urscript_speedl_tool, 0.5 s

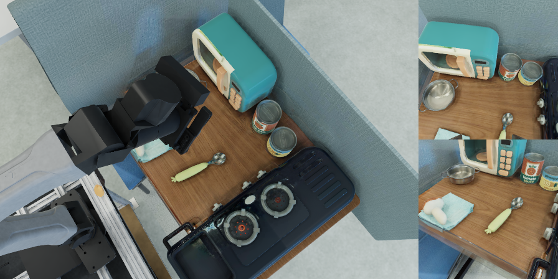R -51 654 238, 52 69 50, 70 -1 -71, 61. Camera 889, 0 95 30, 100 0 0

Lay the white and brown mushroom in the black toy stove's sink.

speedl(in_tool([-0.090, -0.063, 0.029, 0.43, -0.16, -0.49]), a=5)
rq_move(74)
